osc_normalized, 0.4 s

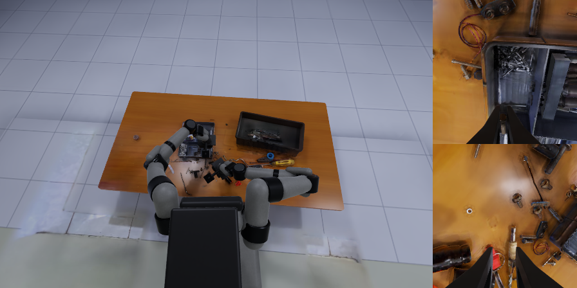R 309 -7 96, 19 32 -93, 75 56 34, 18. L 480 38 65, 2 -11 -99, 4 99 -11, 6. Camera -160 -28 1261, 48 2 -87, -1 -100 -2

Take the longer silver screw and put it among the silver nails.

[-0.114, 0.071, -0.050, -0.077, 0.071, -0.126, 0.55, 0.013, 0.002, -0.044, 0.122, 0.024, -0.010, 1.00]
